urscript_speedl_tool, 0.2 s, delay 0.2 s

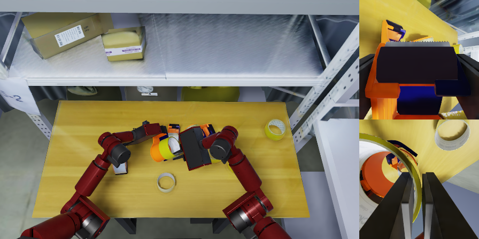R 12 1085 431, -64 77 1, 28 25 -93, 7. L -66 1113 551, 64 64 44, 71 -71 0, 58. Camera 1307, 2 88 48, 100 -2 0

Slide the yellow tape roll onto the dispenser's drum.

speedl(in_tool([-0.020, 0.000, 0.017, 0.00, 0.00, 0.00]), a=5) # right
rq_move(255) # right
speedl(in_tool([0.000, 0.006, -0.001, -0.01, 0.00, -0.01]), a=5) # left
rq_move(104) # left
